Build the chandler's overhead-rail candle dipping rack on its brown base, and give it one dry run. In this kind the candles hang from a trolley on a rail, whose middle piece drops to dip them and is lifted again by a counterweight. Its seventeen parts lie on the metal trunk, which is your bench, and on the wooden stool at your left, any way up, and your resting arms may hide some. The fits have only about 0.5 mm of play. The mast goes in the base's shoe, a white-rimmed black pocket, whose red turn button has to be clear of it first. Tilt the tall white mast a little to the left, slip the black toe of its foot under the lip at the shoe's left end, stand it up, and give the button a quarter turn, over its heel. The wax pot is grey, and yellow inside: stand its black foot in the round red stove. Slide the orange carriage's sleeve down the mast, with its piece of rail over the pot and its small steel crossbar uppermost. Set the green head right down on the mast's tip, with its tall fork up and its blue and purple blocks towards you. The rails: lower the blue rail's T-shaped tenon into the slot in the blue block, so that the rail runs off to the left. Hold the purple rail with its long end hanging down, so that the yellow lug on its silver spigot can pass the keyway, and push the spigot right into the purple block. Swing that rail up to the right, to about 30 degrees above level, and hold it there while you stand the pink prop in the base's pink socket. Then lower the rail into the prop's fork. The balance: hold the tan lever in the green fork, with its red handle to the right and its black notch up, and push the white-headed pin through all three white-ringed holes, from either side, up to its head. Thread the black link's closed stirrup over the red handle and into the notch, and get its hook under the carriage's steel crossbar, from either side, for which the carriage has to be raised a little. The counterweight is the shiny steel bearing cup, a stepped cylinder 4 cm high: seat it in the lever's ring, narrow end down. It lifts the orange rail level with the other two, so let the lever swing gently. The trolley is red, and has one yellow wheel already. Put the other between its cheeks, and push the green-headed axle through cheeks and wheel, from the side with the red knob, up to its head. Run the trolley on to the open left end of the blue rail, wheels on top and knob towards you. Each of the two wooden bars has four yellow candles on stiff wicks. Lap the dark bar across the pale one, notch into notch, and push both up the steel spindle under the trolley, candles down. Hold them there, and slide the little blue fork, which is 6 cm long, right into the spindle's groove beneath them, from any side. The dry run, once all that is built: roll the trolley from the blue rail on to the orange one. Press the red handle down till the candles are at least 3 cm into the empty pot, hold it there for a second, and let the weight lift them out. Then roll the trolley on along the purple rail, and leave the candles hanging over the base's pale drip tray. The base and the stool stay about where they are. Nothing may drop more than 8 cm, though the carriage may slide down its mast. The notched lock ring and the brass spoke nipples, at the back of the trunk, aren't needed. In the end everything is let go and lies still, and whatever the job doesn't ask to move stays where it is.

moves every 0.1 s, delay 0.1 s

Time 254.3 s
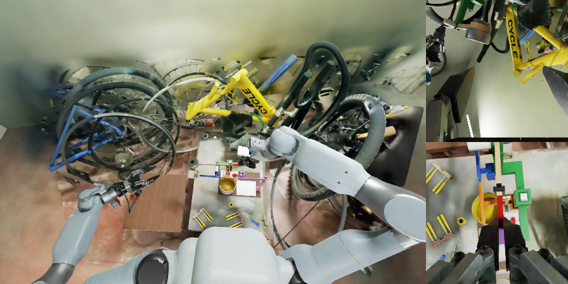C563 R524715330461592507511497599006e610616260 L429724327585511551450545574068e369683205

R498489501500500490494 L478522497485488499491
R497490500499500491494 L478522497485489499494
R497494500500500496514 L479522498485489498493
R498497501500500499512e476484491 L479522498485488499495e506500485
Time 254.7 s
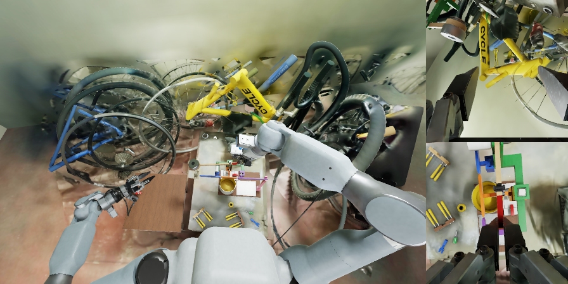C563 R523712330473596506510497599007e595606260 L420734326576522561440560553059e372682198

R499498500500500500509e474483489 L479522497486488499493e507500485
R503498501 L480519498487488498495
R501498501 L481520498486488498494
R498499500 L481521497485488498500
